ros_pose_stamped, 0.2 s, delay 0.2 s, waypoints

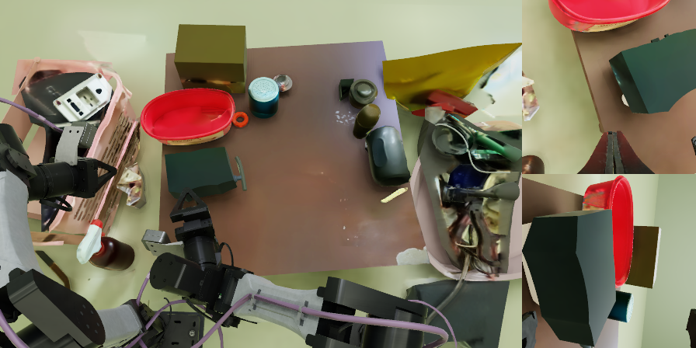R 237 146 134, 89 27 -35, 35 7 94, 89. L 295 307 176, 43 -45 -78, -21 -89 40, 0. Camera 51 3 855, 34 1 -94, 3 -100 0
right_pose: {position: {x: 0.2373, y: 0.1461, z: 0.1340}, orientation: {x: 0.499, y: 0.653, z: 0.463, w: 0.331}}
right_gripper: {position: 0.0890}
left_pose: {position: {x: 0.2945, y: 0.3074, z: 0.1756}, orientation: {x: 0.942, y: -0.052, z: 0.243, w: 0.227}}
left_gripper: {position: 0.0000}

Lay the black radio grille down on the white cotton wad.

right_pose: {position: {x: 0.2337, y: 0.1406, z: 0.1206}, orientation: {x: 0.491, y: 0.675, z: 0.439, w: 0.333}}
right_gripper: {position: 0.0895}
left_pose: {position: {x: 0.2956, y: 0.3075, z: 0.1763}, orientation: {x: 0.942, y: -0.053, z: 0.244, w: 0.226}}
left_gripper: {position: 0.0003}
